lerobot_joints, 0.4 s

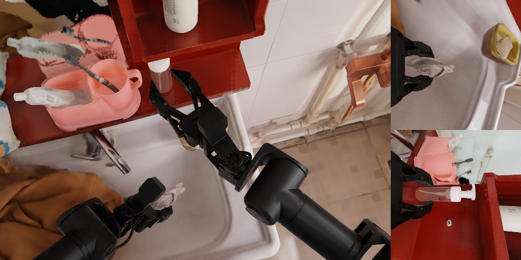R joints -12 -20 35 -109 -23 17 -18, 573 -10 47, 92 37 -9, 37 -93 0, 42. L joints -42 35 -90 -78 45 23 -2, 379 59 -337, 26 -46 -85, -87 -50 0, 39. Camera 166 17 902, 30 -8 -95, -24 -97 0
{"right_j1.pos": -11.8, "right_j2.pos": -20.0, "right_j3.pos": 35.0, "right_j4.pos": -109.3, "right_j5.pos": -23.1, "right_j6.pos": 16.7, "right_j7.pos": -18.3, "right_grip.pos": 44, "left_j1.pos": -41.6, "left_j2.pos": 34.6, "left_j3.pos": -90.0, "left_j4.pos": -77.7, "left_j5.pos": 44.8, "left_j6.pos": 22.6, "left_j7.pos": -2.2, "left_grip.pos": 41}

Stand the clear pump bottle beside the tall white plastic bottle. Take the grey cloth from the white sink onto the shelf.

{"right_j1.pos": -4.3, "right_j2.pos": -26.0, "right_j3.pos": 33.7, "right_j4.pos": -118.2, "right_j5.pos": -23.9, "right_j6.pos": 15.8, "right_j7.pos": -20.1, "right_grip.pos": 30, "left_j1.pos": -40.7, "left_j2.pos": 38.6, "left_j3.pos": -87.7, "left_j4.pos": -87.6, "left_j5.pos": 48.7, "left_j6.pos": 24.1, "left_j7.pos": 5.3, "left_grip.pos": 30}
